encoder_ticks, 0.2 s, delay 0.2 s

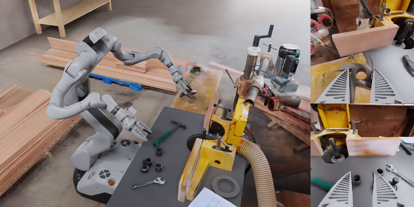R joints -84 -29 14 -154 59 -56 -39, 462 -263 161, 83 -1 -56, -2 -100 0, 61. L joints 59 42 -21 -119 -25 66 -31, 561 371 141, 70 -24 -67, -33 -94 -1, 64. Camera 955 -1459 1288, -29 77 -56, 94 35 0
1088,1719,2206,300,2721,1413,1599,61,2717,2522,1809,689,1761,2798,1694,64

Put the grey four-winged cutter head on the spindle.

1088,1719,2206,300,2721,1413,1599,62,2588,2382,1957,600,1775,2923,1859,23
